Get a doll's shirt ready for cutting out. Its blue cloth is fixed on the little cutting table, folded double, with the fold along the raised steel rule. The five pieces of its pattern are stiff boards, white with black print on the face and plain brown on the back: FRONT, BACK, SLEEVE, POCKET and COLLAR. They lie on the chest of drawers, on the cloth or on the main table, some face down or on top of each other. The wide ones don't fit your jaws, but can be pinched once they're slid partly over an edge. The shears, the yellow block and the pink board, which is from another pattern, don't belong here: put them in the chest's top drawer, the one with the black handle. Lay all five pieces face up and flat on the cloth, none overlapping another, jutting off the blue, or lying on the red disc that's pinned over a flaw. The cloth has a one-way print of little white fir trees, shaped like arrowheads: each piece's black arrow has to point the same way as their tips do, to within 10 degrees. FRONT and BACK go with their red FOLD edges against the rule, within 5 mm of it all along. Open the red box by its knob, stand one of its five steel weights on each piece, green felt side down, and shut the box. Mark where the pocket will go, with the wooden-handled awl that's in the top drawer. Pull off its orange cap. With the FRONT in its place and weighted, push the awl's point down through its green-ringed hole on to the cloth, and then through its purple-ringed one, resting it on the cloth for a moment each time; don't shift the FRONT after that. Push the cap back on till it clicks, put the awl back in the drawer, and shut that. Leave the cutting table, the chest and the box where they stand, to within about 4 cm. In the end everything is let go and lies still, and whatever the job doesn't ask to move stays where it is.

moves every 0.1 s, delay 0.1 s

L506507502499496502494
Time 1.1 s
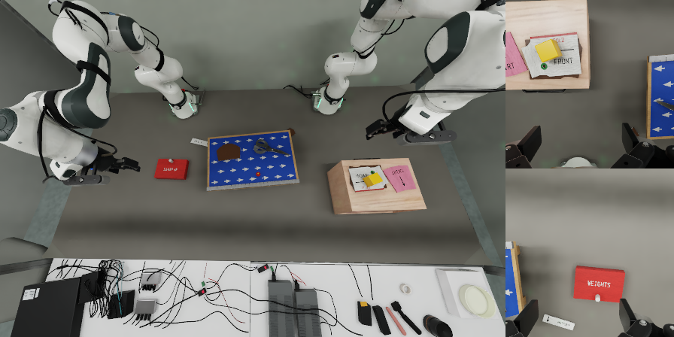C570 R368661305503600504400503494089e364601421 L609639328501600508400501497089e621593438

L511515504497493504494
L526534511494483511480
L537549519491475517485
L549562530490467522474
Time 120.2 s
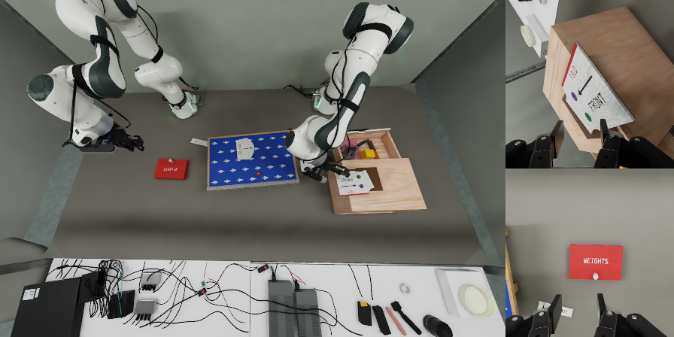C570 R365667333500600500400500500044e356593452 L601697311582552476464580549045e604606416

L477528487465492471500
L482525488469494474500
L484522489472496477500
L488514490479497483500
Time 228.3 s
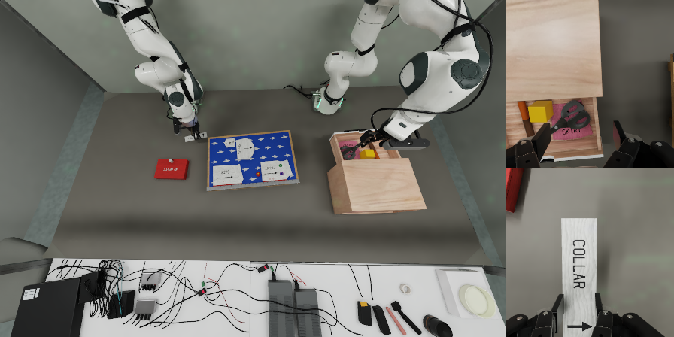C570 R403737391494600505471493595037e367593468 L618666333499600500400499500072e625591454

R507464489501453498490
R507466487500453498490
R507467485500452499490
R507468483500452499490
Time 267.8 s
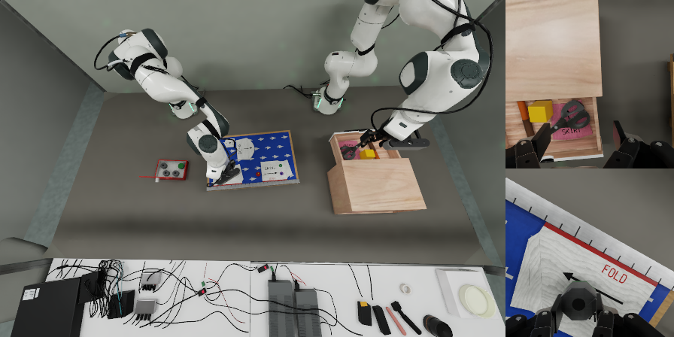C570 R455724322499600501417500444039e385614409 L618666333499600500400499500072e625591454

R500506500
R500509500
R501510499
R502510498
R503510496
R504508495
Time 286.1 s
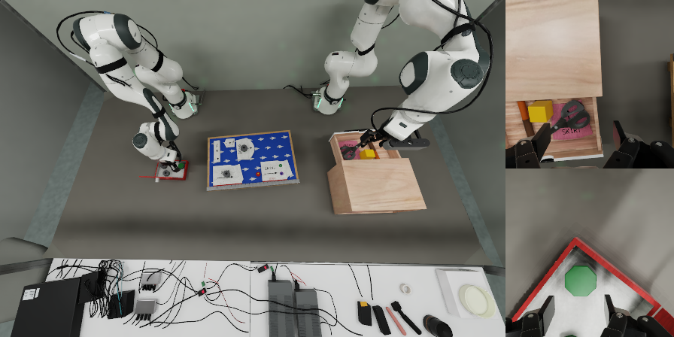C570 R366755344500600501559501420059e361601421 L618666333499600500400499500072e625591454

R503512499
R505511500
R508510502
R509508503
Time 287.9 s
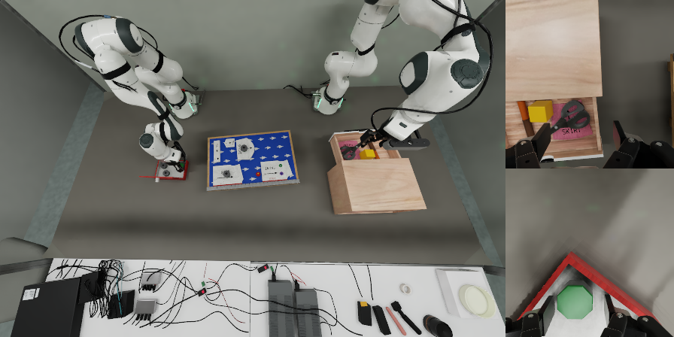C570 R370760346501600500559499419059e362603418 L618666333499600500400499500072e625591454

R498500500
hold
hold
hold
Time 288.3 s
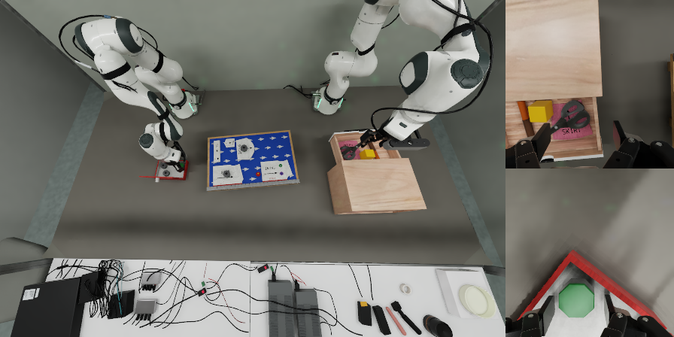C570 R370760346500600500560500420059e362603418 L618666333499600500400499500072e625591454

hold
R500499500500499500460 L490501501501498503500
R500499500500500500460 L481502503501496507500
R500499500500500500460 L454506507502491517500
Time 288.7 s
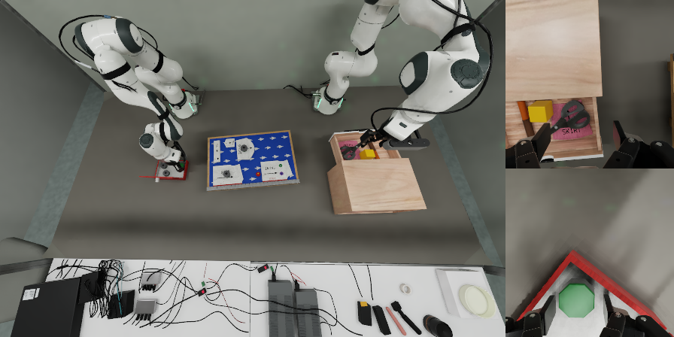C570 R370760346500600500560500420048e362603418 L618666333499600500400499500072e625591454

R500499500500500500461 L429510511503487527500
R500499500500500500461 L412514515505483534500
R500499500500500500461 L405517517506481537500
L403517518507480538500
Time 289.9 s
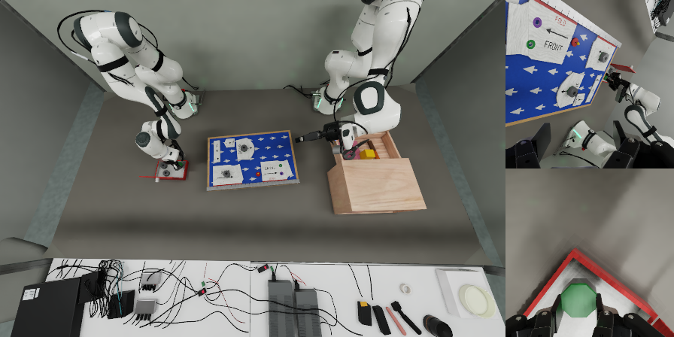C570 R371752346502600502557501418039e362600425 L540674346413549504456425451072e622591450

R571417504503523471490 L416521512518490534500
R579422504505524468490 L428519510516493530500
R583428504506524468490 L439517507514494526500
R587434503508523468490 L458513502511494519500
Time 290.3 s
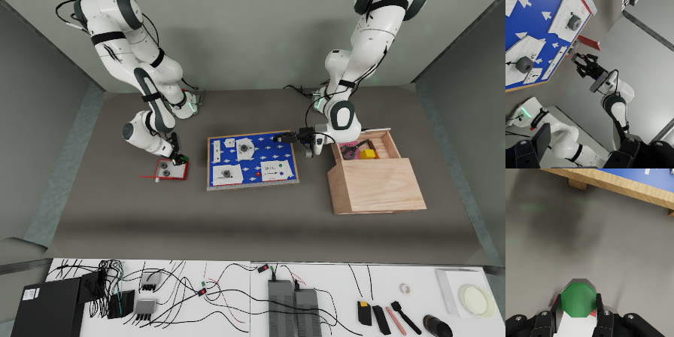C570 R390731348528596504533494406039e363595439 L514678352401515504486425436072e615594438

R591438502509523469490 L471508497508495513500
R595441501511522469490 L486504494504495508500
R597442501513522469490 L494501493502495504500
R598443501515520469490 L500500494501495502500
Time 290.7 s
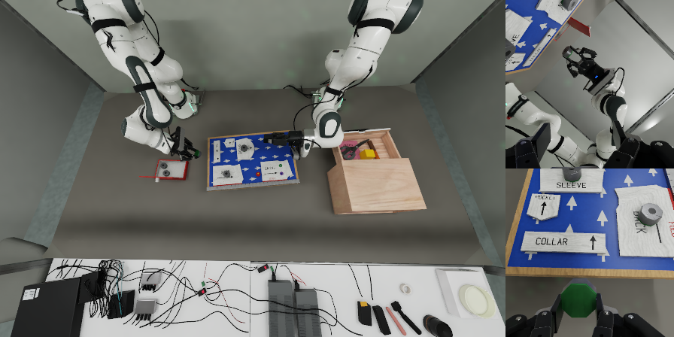C570 R416716350556583503508499400039e364594445 L504680353400501504496429430072e610597430

R598443500516519469490 L501500496501496501500
R598445499518518469490 L501501497501496501500
R598447498520517468490 L501501497501496501500
R599450496523516467490 L501503498501497500500
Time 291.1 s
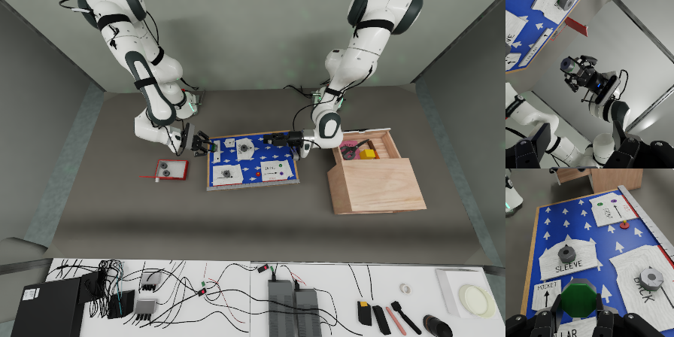C570 R444703353578562503490518402039e366594445 L504680352400500502498429429072e609597430

R599453494526514465490 L502504501
R596456492527512464490 L502505502
R593458490528511463490 L502505502
R580463487525509467490 L502503501
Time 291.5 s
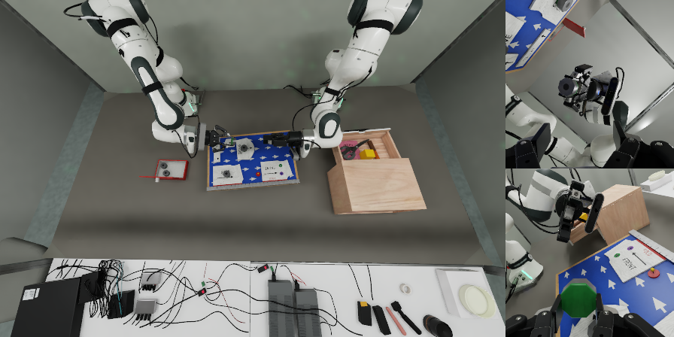C570 R472692356594534504487547413039e370595439 L504680352400499501500430429072e609597430

R568467486522508471490
R550471484516506477490
R536473484511506482490 L501498500
R522476484506505488490 L501498500
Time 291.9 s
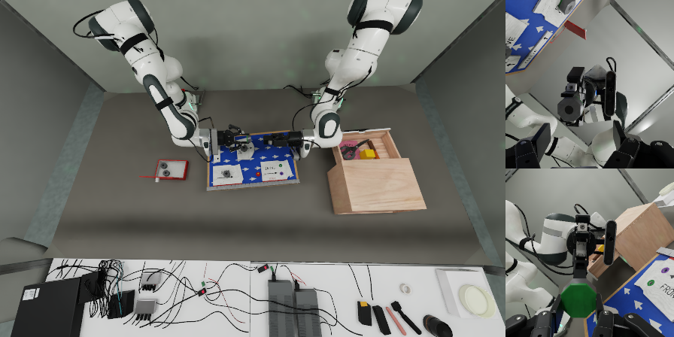C570 R490687357600509503496568427039e375599429 L504681352400500500500430429072e609597430

R513477485502504491490 L500498501
R509478486500504493490 L500498501
R507478487500503494490 L500498501
R507479488500503494490 L501498501
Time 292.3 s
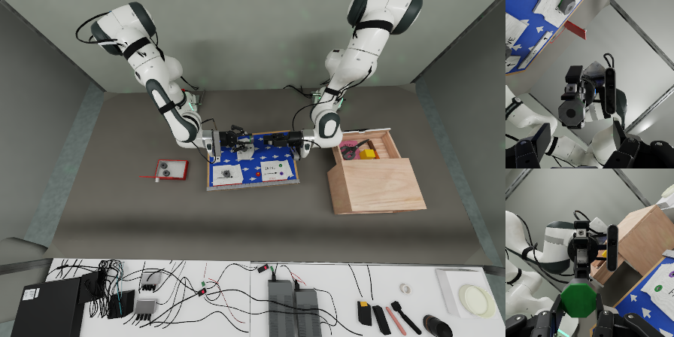C570 R493686356600505503498571430039e376601426 L504681352400500500500430429072e609597430

R507480488499503494490 L501498500
R506484490499503495490 L501498500
R503490493499502497490
R501496497
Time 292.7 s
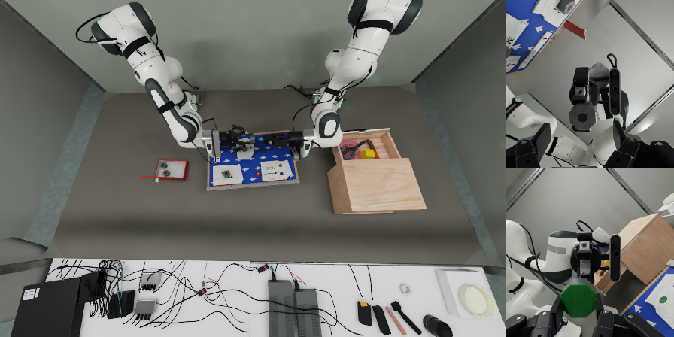C570 R494682353600501500499572430039e376601426 L504681352400500500500430429072e609597430

hold
hold
R498502499
R498502500
R499502500
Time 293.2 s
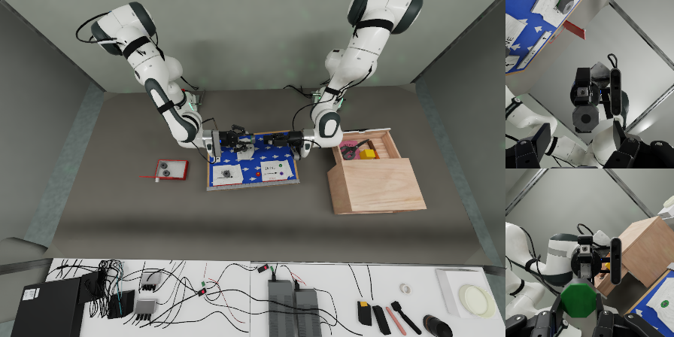C570 R495681353600500500500571430039e376601426 L504680352400500500500430429072e609597430

hold
hold
hold
hold
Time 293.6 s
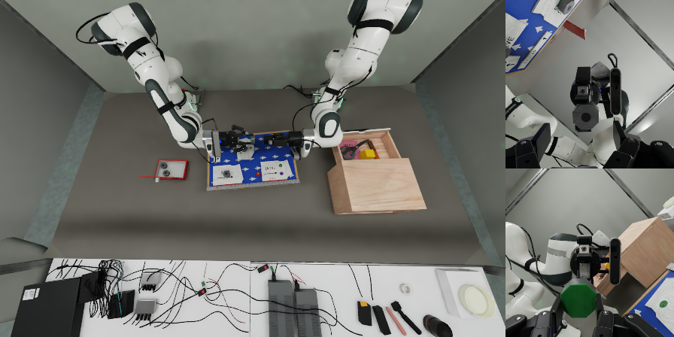C570 R494681353600500500500571430039e376601426 L504680352400500500500430429072e609597430

hold
L494499501499500500500
L487498501498500500500
L478497501497500500500
L470496500496500500500
L467496497496499501500
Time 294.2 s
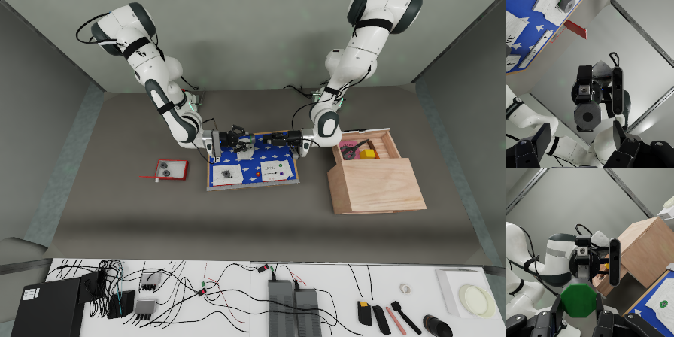C570 R495681353600500500500571429039e376601426 L502680353400501501499429429072e609597430

L467497495497499501500
L472499493
L475501492
L481503490
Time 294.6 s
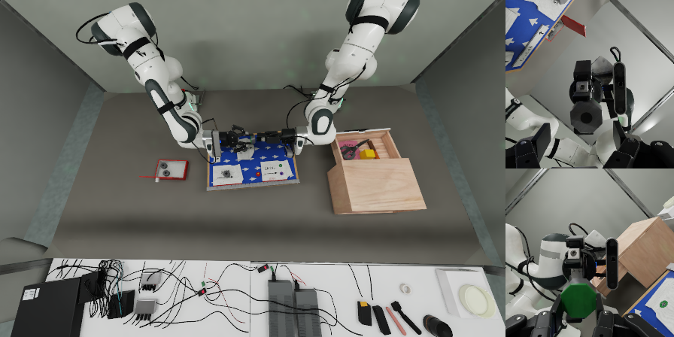C570 R495681353600500500500571430039e376601426 L496678354400501501499428431072e608597431

L485505490
L487506489
L488506489
L488506489
L488506489
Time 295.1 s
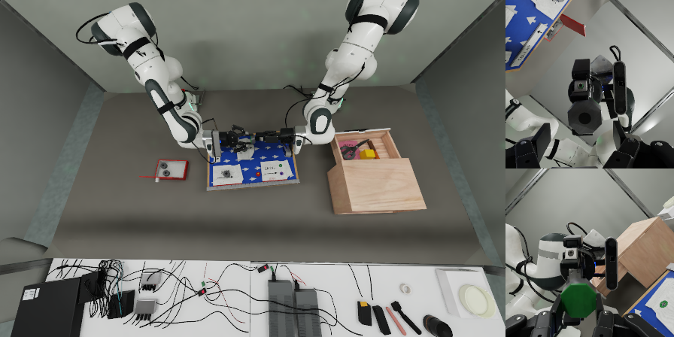C570 R495681353600500500500571430039e376601426 L494678354400501500499427431072e607597431

L489506491
L492506493
L496504496
L499500498
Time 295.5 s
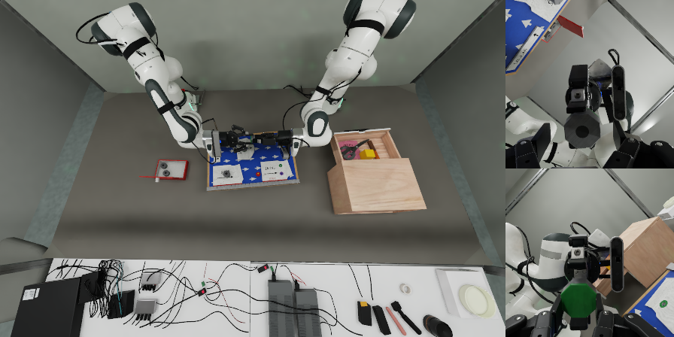C570 R494682353600500500500571430039e376601426 L491680352400500500500427431072e605599428

L502497500
L503496502
L503496502
L503496503
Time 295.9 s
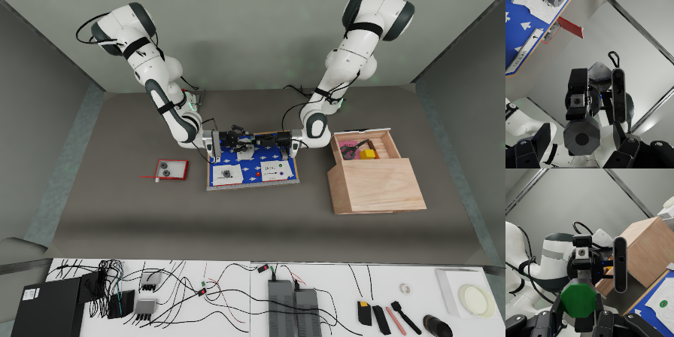C570 R494682353600500500500571430039e376601426 L491680351400500500500427432072e605599427

L503497502500500500486
L503497502500500500486
L503497503500500500480
L503497503500500500492
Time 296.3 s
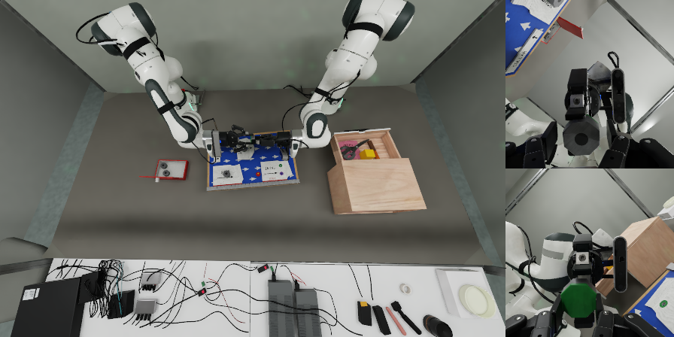C570 R494682353600500500500571430039e376601426 L491680351400500500500427432059e605599427

L502498504500500500486
L502499504500500500493
L503501504500500500486
L502501503501500500493
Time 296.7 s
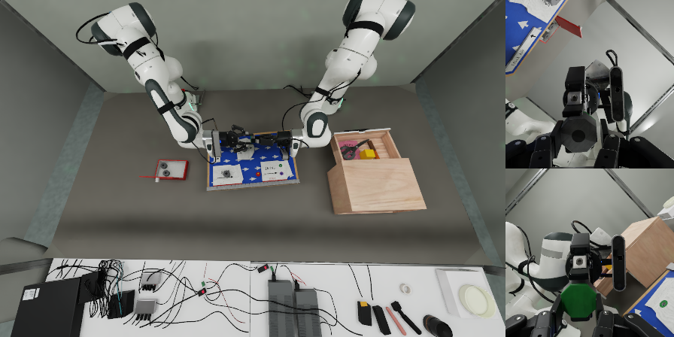C570 R494682353600500500500571430039e376601426 L491679351400500500500427432044e605599428

L502501501500500500460
L501500500500500500461
L501500500500500500461
L501500500500500500461
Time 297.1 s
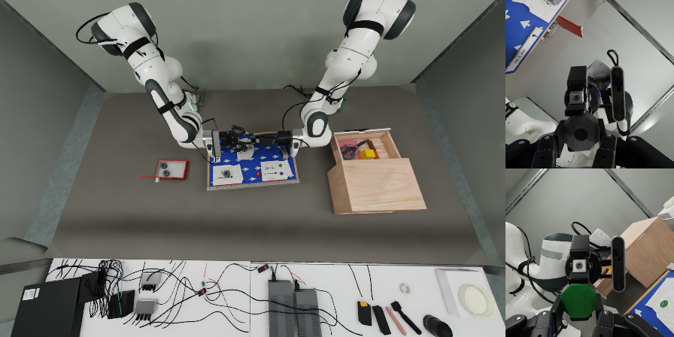C570 R495681353600500500500571430039e376601426 L491679352400500500500427432039e605599428

hold
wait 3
R499499500500500500522
R499499499500500500522
R499500500500500500522
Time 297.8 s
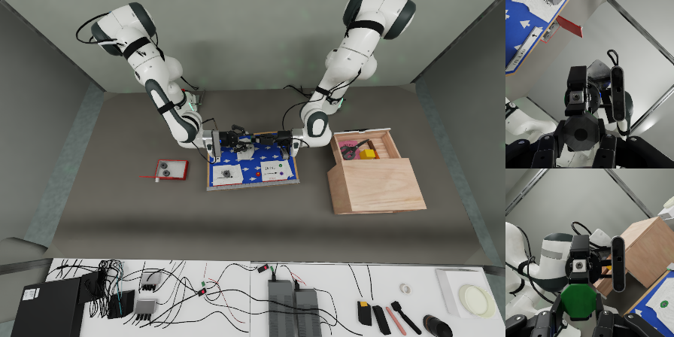C570 R495681353600500500500571430043e376601426 L491679352400500500500427432039e605599428

R499501500500500500513
R499503500 L506497500
R500504501 L514497500499501499490
R492504501 L520507493494502487490
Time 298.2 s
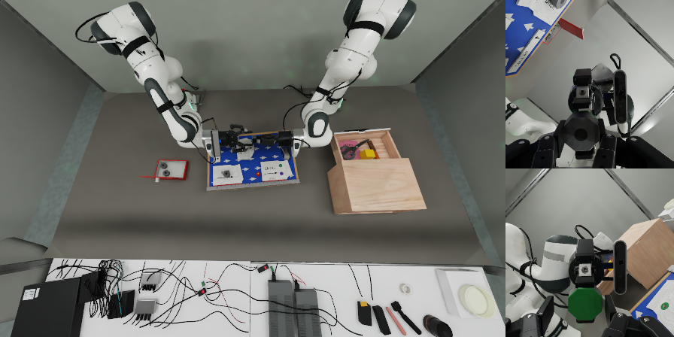C570 R494680353600500499500571429060e376601426 L493681352400501499500427431039e606599428

R484503500 L525517488488504475490
R462501498502500504500 L523525482485506464490
R443499498503500507500 L518524476484506460490
R423494496508500518500 L512523472484507459490
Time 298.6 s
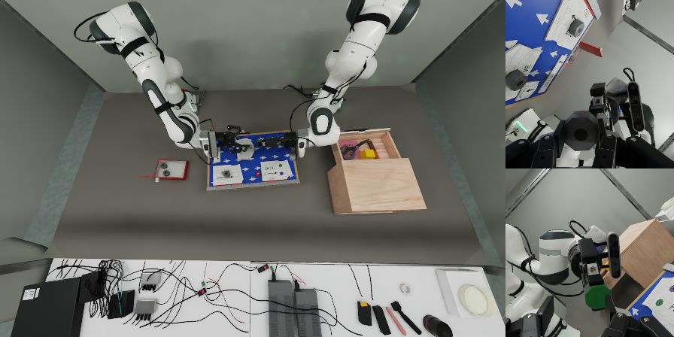C570 R489682352600500498498571430060e374600428 L501688349403525501479423440039e608597431

R410489495514501528500 L507525471484508459490
R404484493517503535500 L504528470485510459490
R403481491517506538500 L503530468486511459490
R405482490517509539500 L502532465487513459490
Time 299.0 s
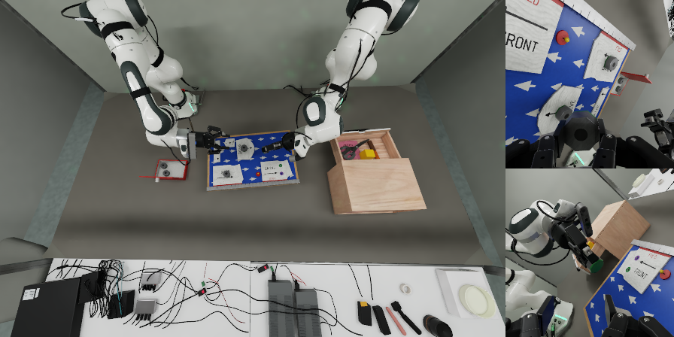C570 R463680348597525500480577440060e367595441 L508696344424565502441432456039e607596434

R405486488516510539500 L501536461488513459490
R405490485515512539500 L501539458490514459490
R405490480514514539500 L502541457492515459490
R406489477513515538500 L502543457494516459490
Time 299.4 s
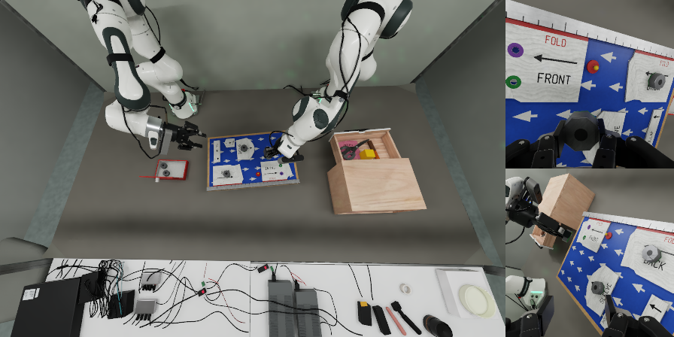C570 R433676347580561500446571455060e362593457 L512704339458591502412460474039e602599430

R406486476513515538500 L503544456495516458490
R404485475511516538500 L499543462496511469490
R403483473509518538500 L495541468496506480490
R405483473507518537500 L494534475497503489490
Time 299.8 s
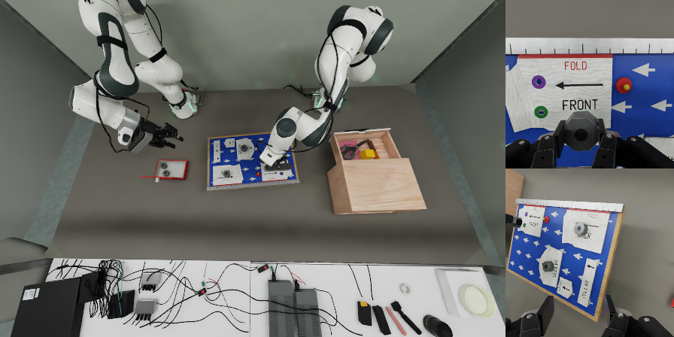C570 R404673343550586499417548473060e362593461 L515715333492600503401492490039e592608421

R407483473506519537500 L498526480497501492490
R419485473505517533500 L499517483497500494490
R429487473504515529500 L498512484496500495490
R449491474503511521500 L496508485496500496490
